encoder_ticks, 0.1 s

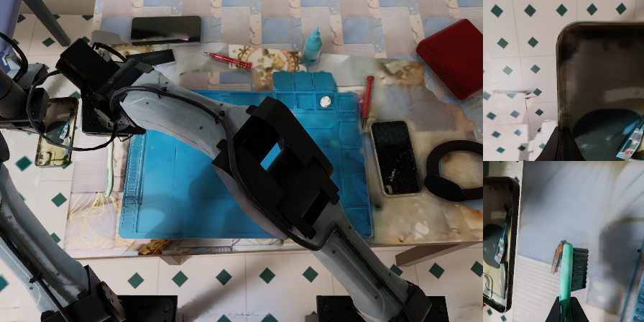R joints 53 141 117 -38 -5 49, 341 258 35, 22 43 -88, 15 -90 -40, 6. L joints 29 128 91 -56 2 28, 355 409 -6, -3 -6 -100, 2 -100 6, 2. Camera 0 8 717, 37 0 -93, 0 -100 0
2656,3649,3380,1614,1995,2600,6,2377,3504,3085,1406,2071,2361,2

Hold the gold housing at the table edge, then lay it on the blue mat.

2656,3649,3380,1614,1995,2600,0,2375,3498,3083,1409,2070,2359,0
